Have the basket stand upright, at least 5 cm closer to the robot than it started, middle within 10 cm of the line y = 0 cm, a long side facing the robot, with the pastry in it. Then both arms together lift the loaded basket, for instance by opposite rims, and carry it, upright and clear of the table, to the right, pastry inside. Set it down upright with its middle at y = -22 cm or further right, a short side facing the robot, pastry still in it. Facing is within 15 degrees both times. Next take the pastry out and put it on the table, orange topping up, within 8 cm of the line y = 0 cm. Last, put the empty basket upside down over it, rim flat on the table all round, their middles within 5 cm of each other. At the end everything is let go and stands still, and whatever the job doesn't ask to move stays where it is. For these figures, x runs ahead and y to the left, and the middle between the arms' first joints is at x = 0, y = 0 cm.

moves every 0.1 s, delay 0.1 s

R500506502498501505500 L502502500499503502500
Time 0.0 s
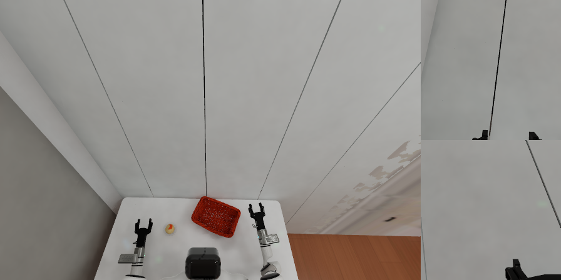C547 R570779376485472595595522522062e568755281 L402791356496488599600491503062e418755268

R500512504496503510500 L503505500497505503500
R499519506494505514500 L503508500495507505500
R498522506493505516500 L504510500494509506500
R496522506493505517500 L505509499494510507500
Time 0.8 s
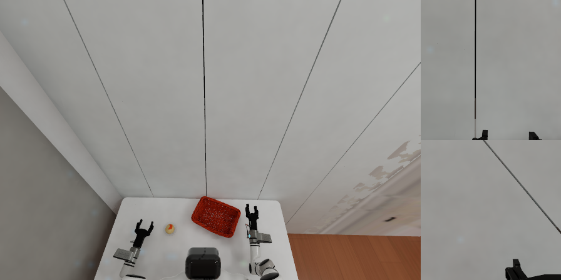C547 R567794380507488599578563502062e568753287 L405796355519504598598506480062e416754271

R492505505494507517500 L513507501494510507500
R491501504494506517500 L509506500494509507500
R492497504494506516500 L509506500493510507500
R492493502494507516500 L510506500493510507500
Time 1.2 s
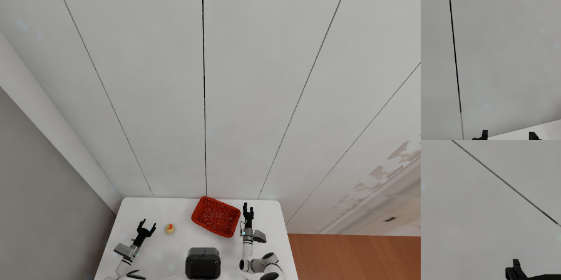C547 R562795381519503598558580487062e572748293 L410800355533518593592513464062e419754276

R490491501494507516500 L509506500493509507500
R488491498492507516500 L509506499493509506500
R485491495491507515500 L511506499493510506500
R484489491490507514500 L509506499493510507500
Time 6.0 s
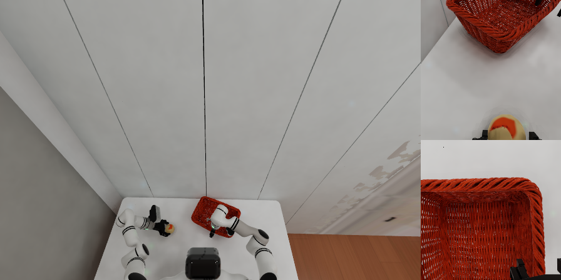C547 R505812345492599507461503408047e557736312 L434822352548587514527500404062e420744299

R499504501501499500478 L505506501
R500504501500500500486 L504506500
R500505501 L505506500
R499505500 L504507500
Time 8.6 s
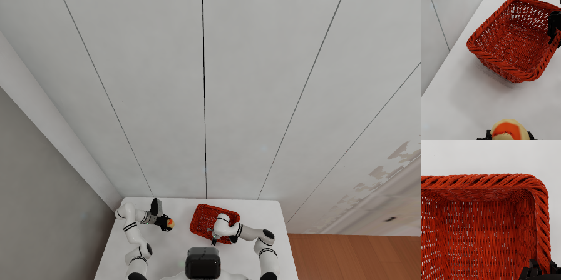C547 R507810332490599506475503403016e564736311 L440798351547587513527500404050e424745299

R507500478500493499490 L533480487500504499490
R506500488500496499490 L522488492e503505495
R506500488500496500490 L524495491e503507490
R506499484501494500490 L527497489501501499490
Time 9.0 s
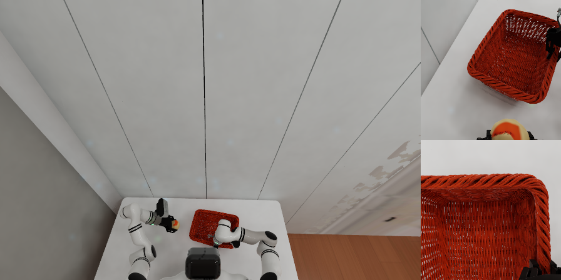C547 R508810324490599505484503401016e567737309 L450792347547587512525500403050e428747298

R507500479501493499490 L537497485500504498490
R505500488501496500490 L526499488499503498490
R505500489501496500490 L525500489500502499490e505506490
R506500486501494500490 L530500488500502500490e506508487
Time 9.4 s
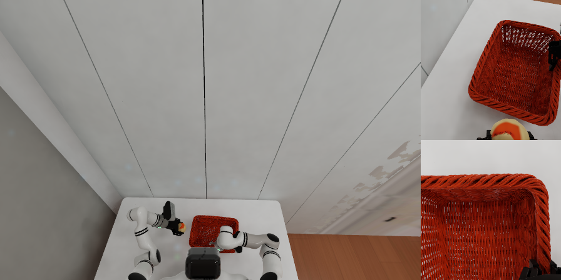C547 R510810316489599504494503400016e570738307 L463792342548587510521500402050e434750294

R506500480500493500490 L537499485500503499490
R506500489501496499490 L525499490
R505500491501497499490 L525500489500502499490
R504500490501496500490 L529501488500502499490e492505489
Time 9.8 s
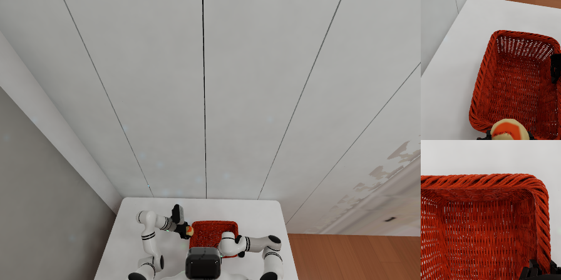C547 R512810310490599503500503400016e571739306 L472792338548587509519500402050e436752290

R504500486500495500490 L535500485500503498490
R504500494501497500490 L521499491
R503503498501497500490 L523500491500502499490
R504507499501497500490 L530503489e493502495
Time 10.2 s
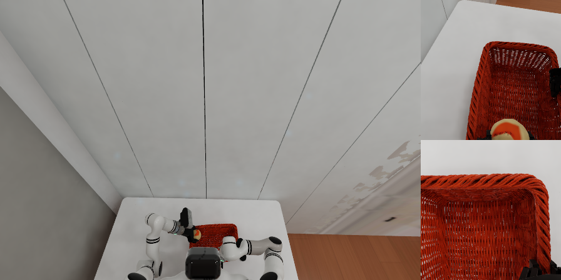C547 R513811305489599502506503400016e573740305 L484792333549587507516500401050e435753287

R504508498501497500490 L535503487500503499490
R503505500 L520502493
R502505502501499500490 L519509494
R502508503501498500490 L524517493500501500490e493502495
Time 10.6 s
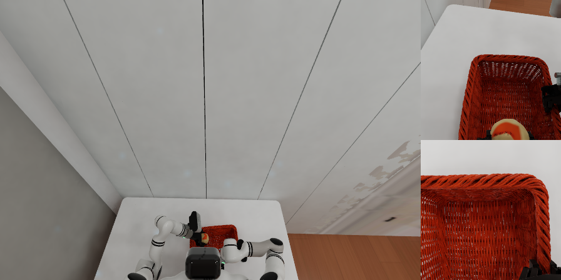C547 R513814304489599502510503401016e574740303 L495794329549587506512500401050e434754286

R502507504 L519514495
R502502504500500500540 L513518499
R502501504500500500540 L514527499e495502493
R501500504501501500540 L514532498e493502493
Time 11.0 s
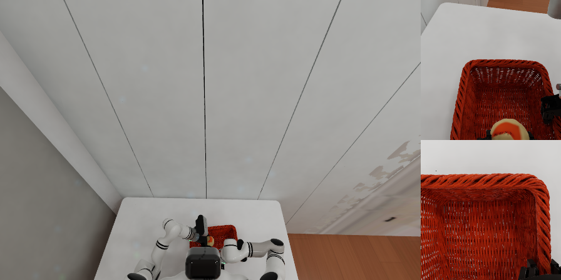C547 R514815304489599501512503401042e575740303 L502803327549587505511500401050e433755283

R500499504501501500520 L509531502
R500499503501501500507 L504521502
L505516501
L507517500e490498504
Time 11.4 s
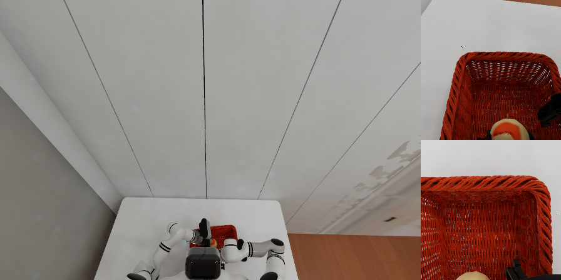C547 R514815305489599502511503401062e575740303 L505813328549587506512500401050e432755282

L506517500e487496507
L502513503
L501508502
L503507500
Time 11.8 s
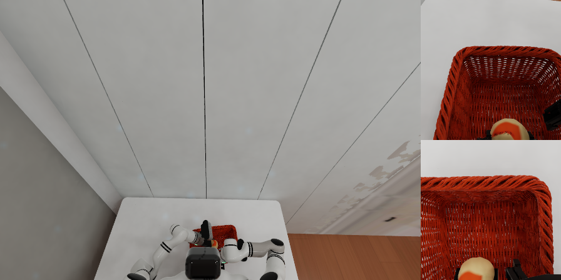C547 R514815305489599502511504401062e575740303 L506818328549587506512500401050e429754283

L503507500e488495509
L503507499e485493512
L499506504
L500506502
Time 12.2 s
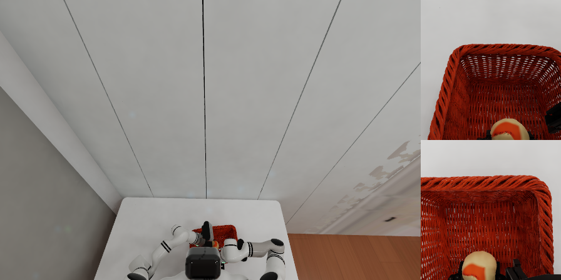C547 R514815305489599503511504401062e575740303 L507821328549587506512500401050e426753286

L502505500
L503504499e490493511
L502502500500500500514e489493511
L498500503501500500513
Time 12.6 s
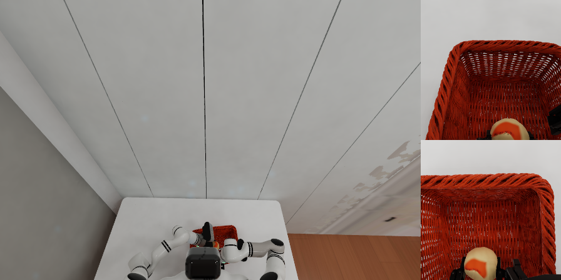C547 R514815305489599503511504401062e575740303 L508823327550587505511500401051e425752287

L498501502500500500511
hold
hold
hold
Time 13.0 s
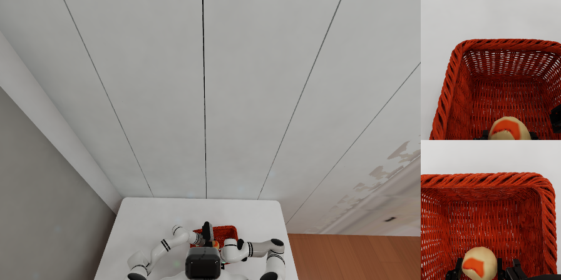C547 R514815305489599503511504401062e575740303 L508823328550587505511500401061e424751289

hold
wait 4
R501500500500500500489 L498495500
R502500500500500500489 L495490500
R504500501500500501492 L493488499
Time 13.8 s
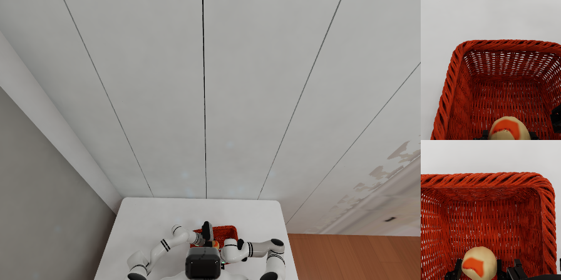C547 R514815305489599502511504401053e576740303 L507821328550587505511500401061e422750289

R506500501 L492489499e485491508
R507500501500500501500 L491483498499500503500e486488515
R507500501500499502500 L489476501499501505500
R507500502 L488471502499501506500
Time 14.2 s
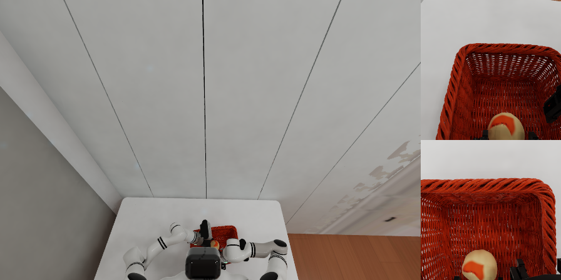C547 R516815305487599503512504401051e579739301 L503812327546589504512498401061e419746295

R508500501500500501500 L486468503498501507500
R506500501500500502500 L487471504498502507500
R506500501 L488483516498502508488
R506500501 L488493528497501510488
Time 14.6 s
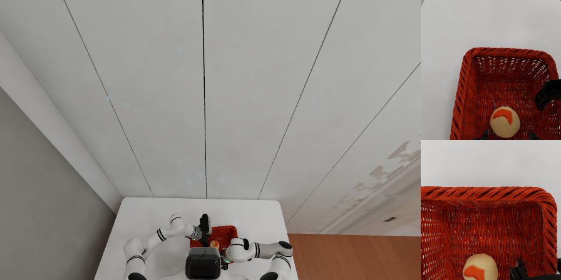C547 R518815306485599503511504401051e583738300 L499804330538592500511495401058e420740303

R505500500500500501500 L489495531497501509492
R504500500 L494497526498501507500
R504500501 L495501522499501505500
R502500501500500501500 L496502518499501504500
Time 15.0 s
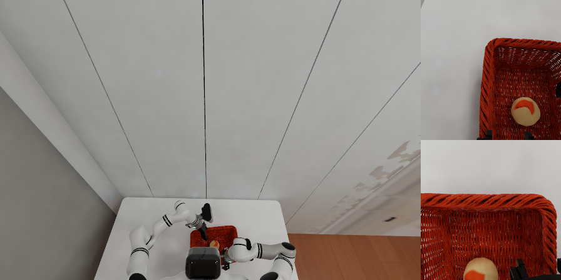C547 R520815306484599503511505401051e585737298 L495803342528596497511493401050e426732312

R502500500 L497501514499500503500
R502500500 L499501511499500502500
L500501507
R502500500 L500500506499500501500
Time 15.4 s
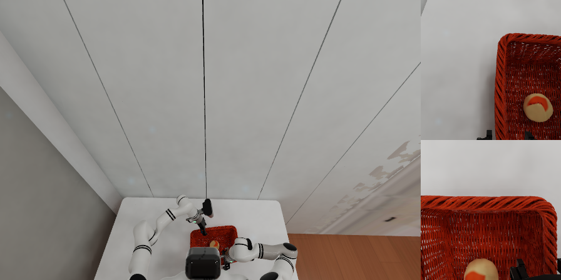C547 R520815306483599503511505401051e586737298 L493804347525597495512492401050e430729316

R502500500 L500501505499500502500
L500501505
R501500500500500501500 L501501504
L500501505499501501500
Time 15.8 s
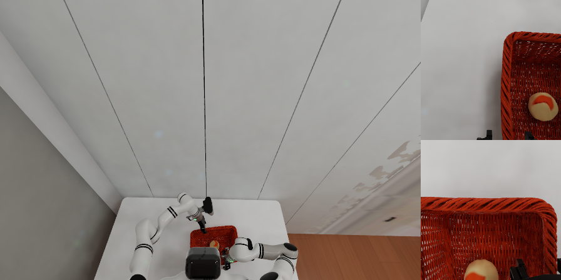C547 R521815306483598503511505401051e587737297 L492804349523597494512492401050e433726317

R502500500 L500501505
L502500502
L502500499
L502500498
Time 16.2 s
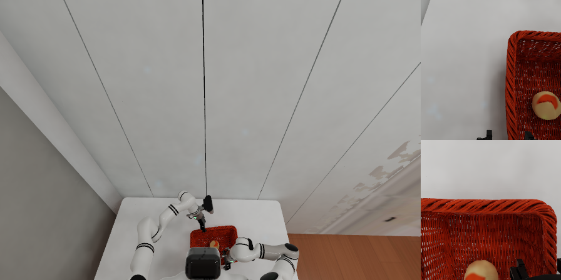C547 R521815306483598503511505401051e588737297 L492804351522597494511491401050e434725318

hold
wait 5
L500504499
R500500499 L501508498
R501500497 L503513497
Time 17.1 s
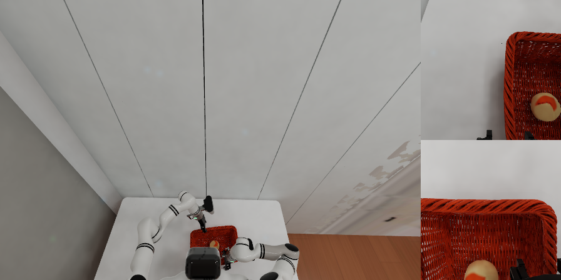C547 R521815306482598503511505401051e588737297 L493806350522597494511491401050e435726318

R501500496 L503515497
R502501497 L502510497
R502502496 L501509498
R502502496 L502509499
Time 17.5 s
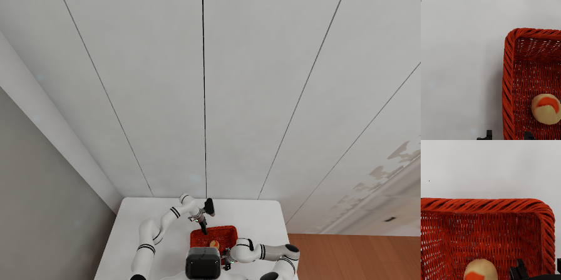C547 R521815305482598503511505401051e588737296 L495810348522597494511491401050e436728316

R502501496 L501509498
R501501496 L501507499
R502501497 L500505500
R502501497500500500478 L500505500500500501479
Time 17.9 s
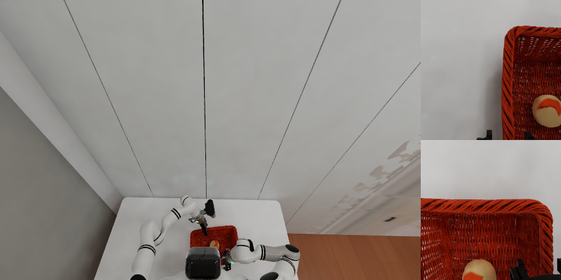C547 R521815305482598503511505401051e588737296 L495812348522597493511491401050e437729316

R501501496500500500478 L500506499500500501479
R502502496500500499486 L501507499501500501487
R501501498500499499469 L501504500501500500468
R500500498500499500471 L500502500500500500470e498497502
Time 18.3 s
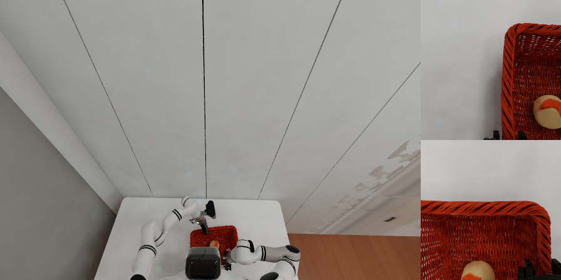C547 R522815304482598503510505401018e588737296 L496815347522597494511491401018e437729316

R499500498500500500483 L500500501500500500482e498496503
R499500500500500500486 L500499500500500500485
R500500500500500500486 L500500500500500500485
R500500500500500500486 L500500500500500500485
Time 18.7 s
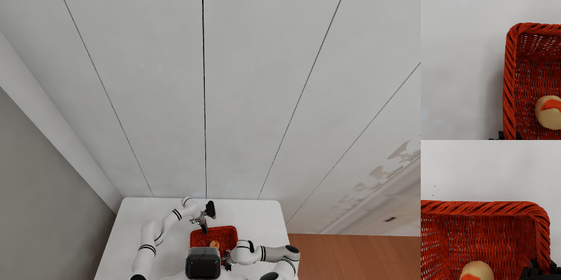C547 R522815304482598503511505401015e589737296 L496815348521597494512491401016e437729316

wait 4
R504491502500498500490 L501490500500499500490
R507482503500496500490 L502481500500497500490
R516473509501492500490 L504473501500493499490
R523469511500489500490 L506469499500489499490
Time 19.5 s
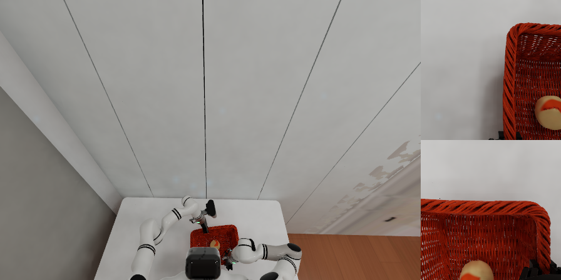C547 R524809304482598502517505402015e592732297 L497808347522597495517491402016e435728317

R529475516500487500490 L507475499501487500490
R531483518501486500490 L508483498501486500490
R525489515501490500490 L507490499501489500490
R525493516500490500490 L508495497500488500490
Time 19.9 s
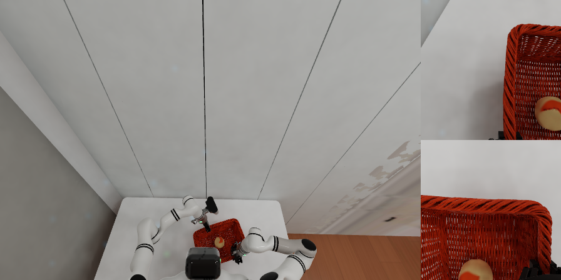C547 R535801310482598498537505407015e601719297 L500800346523597500536491407016e434727317

R529496518500487500490 L509498495500485500490
R524497515500491500490 L509499496500489500490
R523498516500490500490 L510500495500489500490
R528499521500486500490 L511500493500485500490
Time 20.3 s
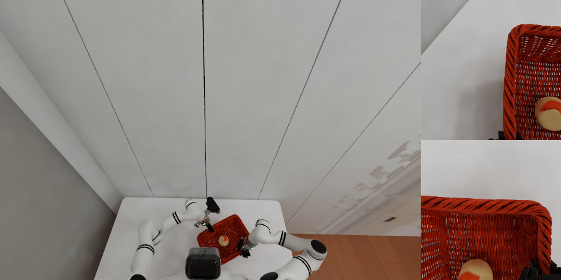C547 R545800316482598495555505416015e605712295 L503800345522598503554491416016e435729316

R522499516500491500490 L510500495501489500490
R521498516500491499490 L512500494501489500490
R526498521501485500490 L514501491500485500490
R519498517501490500490 L511500494500490500490e507497502
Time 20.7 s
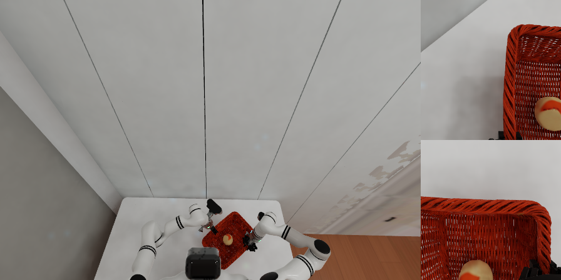C547 R556800323484598491572505430015e606709295 L508800342521597509571491430016e439730315

R518498517500490500490 L513500493500489500490e509495503
R523498524500484500490 L516499492500484500490
R517498517500490500490 L513499495501490500490
R516499516500490500490 L514500493501490500490
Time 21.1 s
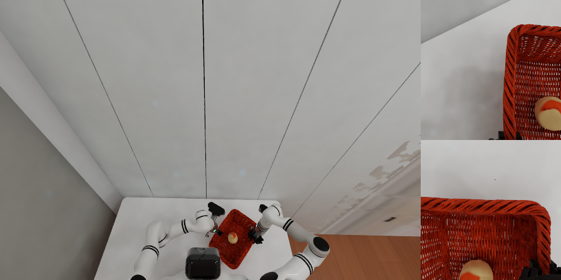C547 R563800329486598488582505442015e605708298 L513799340519597512582491443016e444730315

R521499523501484500490 L519501489500484500490e522494500
R524499526500482500490 L524500488501482501490e529490500
R522500526500482500490 L525500489501483501490
R520504525500482500490 L525504488501483501490
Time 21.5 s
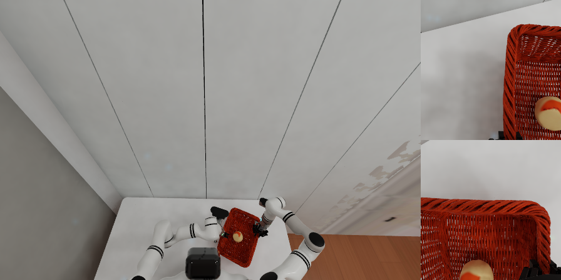C547 R572800339489598486594506466015e601708303 L521800336515597516594491467016e454728314

R518507524500482500490 L525508486500483501490
R512513520500484499490 L522513486500484501490e531481497
R508516517500487499490 L518516488500487500490
R503511511500492500490 L511510493500494500490
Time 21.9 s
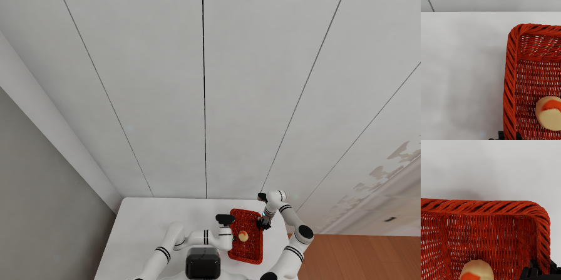C547 R579805347493598483599505491015e593710310 L530805331510598520599491492016e466723312

R500511508500495500490 L507510496501497500490e512487500
R499514507500495500490 L506513495500496500490e511487500
R498514507501496500490 L505512495499497500490
R499510506 L505508496500498499490
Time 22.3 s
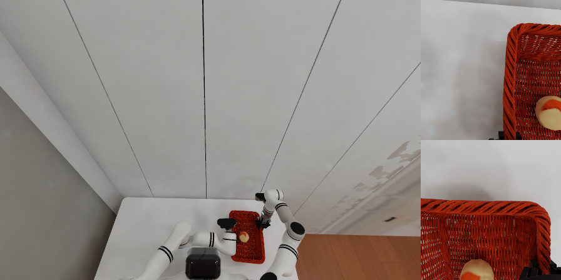C547 R579810349494598482600505497015e588713313 L531810331508597521600492498016e470719311

R499508504501498500490 L504507496
R499507504 L504506496500499499490
R499507504501498500490 L504506496e508491498
R499507503 L504506496499499500490
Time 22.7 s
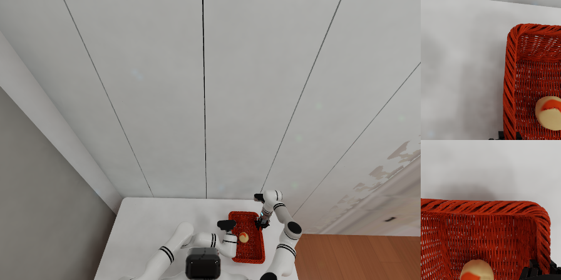C547 R579812349495598482600505499015e586715314 L532813330508597521600491500016e472717311

R498507504501498500490 L503506497
R498507504 L503506497500499499490
R498504503500499500531 L503504497500500499530
R499501502500500500531 L503501498500501500530
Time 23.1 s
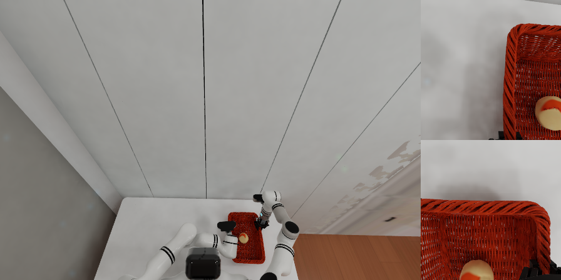C547 R578815350495598483600505500019e585716314 L532815329508597521600491501020e474715310

R499500501500500500525 L502500499500500500525
R498500500500500500507 L501499501500500500506
hold
hold
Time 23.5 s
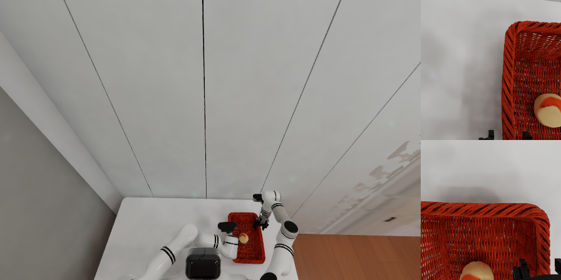C547 R578815350495598483600505501045e584716315 L532815329508598520600492501044e475715310

hold
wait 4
R501492502 L500491501
R501483503 L499482502
R500470505501502500518 L493468505
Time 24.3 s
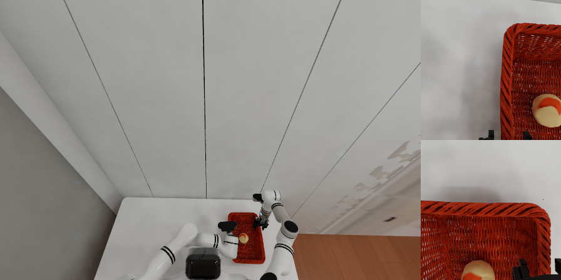C547 R578812351496598482600505501045e585714315 L532811329508598520600491501044e473712312

R497462505501504500518 L487458507500501500500
R492473501502507499511 L476469512501503500500
R487487496503511498500 L467486514501505500500
R485496492502511499500 L462495513500506500500
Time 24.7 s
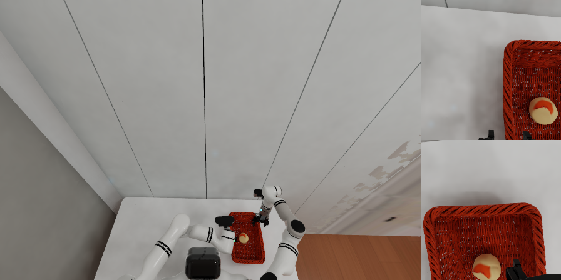C547 R574802350495599485599503490061e590709313 L524800331509597520599491495044e465706318

R493497496502506500500 L476496510
R492498497502507499500 L476497510500503500500
R488499495502511498500 L470498508500506500500
R484499493503511499500 L462499512500505500500
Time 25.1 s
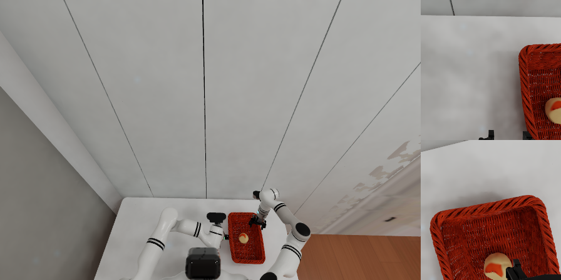C547 R569801348496599488597501477061e593709310 L514799334511598519599491487044e452704323

R491499496502507499500 L475499510
R492499496502507499500 L475499509500503500500
R488499495503510499500 L470499508500506500500
R484499493503511499500 L461499512500506501500
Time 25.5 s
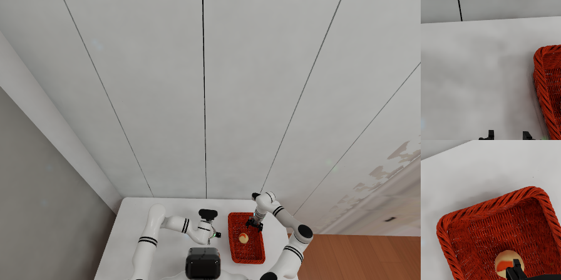C547 R564802345496599491593501464061e595709309 L502798337513597518597491479044e439703325

R492499497502507499500 L475499508500503500500e471503499
R490500496502507499500 L475499507500502500500e470505497
R488501494502511498500 L472500506500505500500
R486501493502509499500 L469500509500504500500
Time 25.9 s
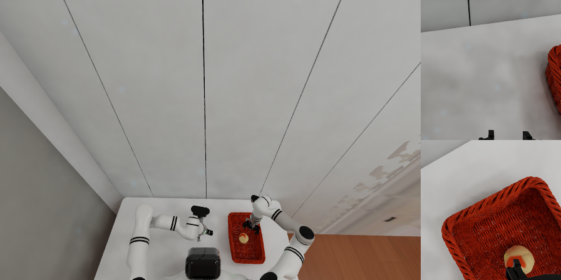C547 R559801343497600494587500451061e596710308 L492798341514597518596491472044e427703325

R492501495501505499500 L479500505
R492505495502508499500 L483500503499501500500
R491509495502511498500 L486500502499503500500
R491510494502509498500 L486500502
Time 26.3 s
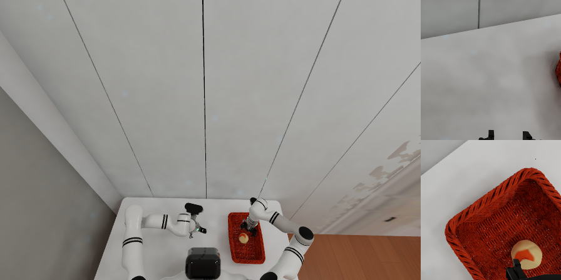C547 R555803340498600497580500440061e595712308 L484797343515597517594491468044e419702323

R494506497501506499500 L490500500499501501500e490504496
R497506498501504500500 L494501499e495505498
R499507499501504499500 L498502498
R499508498500503499500 L499502497
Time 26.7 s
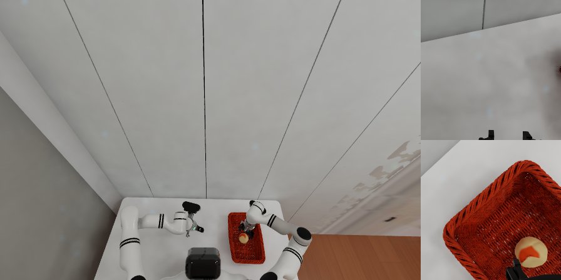C547 R554806340499600499575500433061e595714307 L482797344515597517594492467044e416702322

R499507499500503500500 L500501497
R500507500501503500500 L500501497
R500507499501503499500 L500501498
R499504499 L500501498
